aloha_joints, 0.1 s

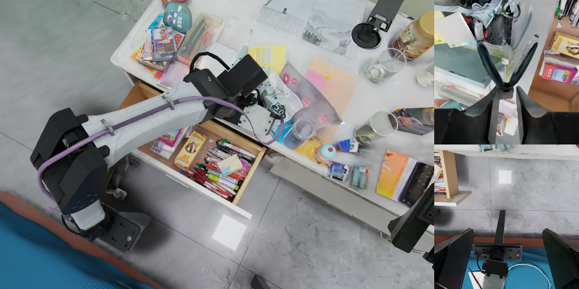R joints -11 86 109 -87 -6 -11, 275 -302 568, 45 2 -89, 2 -100 -1, 87. L joints -25 111 85 -42 -5 64, 417 119 352, 38 -8 -92, -93 -5 -37, 21. Camera 153 -3 1028, 22 12 -97, 47 -88 0
[-0.434, 1.935, 1.490, -0.739, -0.087, 1.119, 0.24, -0.194, 1.499, 1.908, -1.523, -0.106, -0.186, 1.00]

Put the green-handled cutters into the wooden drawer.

[-0.436, 1.940, 1.489, -0.740, -0.102, 1.116, 0.03, -0.194, 1.499, 1.908, -1.523, -0.106, -0.186, 1.00]
